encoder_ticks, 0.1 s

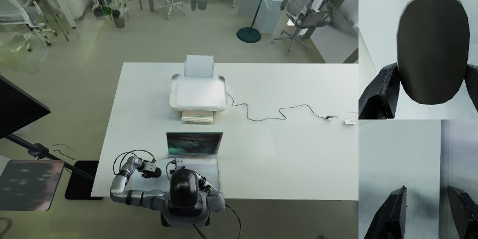R joints -30 -2 41 -13 97 38 -80, 207 74 36, 34 39 -86, 13 -92 -36, 43. L joints -44 104 -59 -10 -31 -11 -62, 187 215 89, -8 -45 -89, -99 16 1, 64. Camera -92 21 1204, 51 2 -86, 3 -100 -1
1703,2020,2515,1897,3154,2485,1140,43,1545,3228,1373,1930,1697,1927,1343,64

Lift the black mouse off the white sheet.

1711,2018,2517,1908,3141,2486,1159,42,1545,3228,1373,1930,1697,1927,1343,23
